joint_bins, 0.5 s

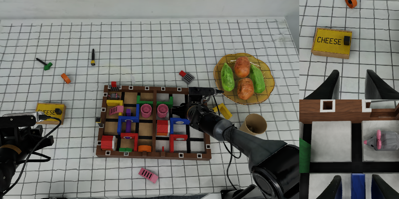R joints 31 94 -44 -44 23 72, 329 -175 62, 51 -3 -86, -6 -100 -1, 27. L joints 5 40 -42 -3 53 3, 206 301 234, 67 2 -74, 4 -100 0, 23. Camera 0 -2 866, 42 -3 -91, -4 -100 2

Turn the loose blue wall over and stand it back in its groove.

128 128 129 126 128 129 0 128 128 128 128 128 128 57
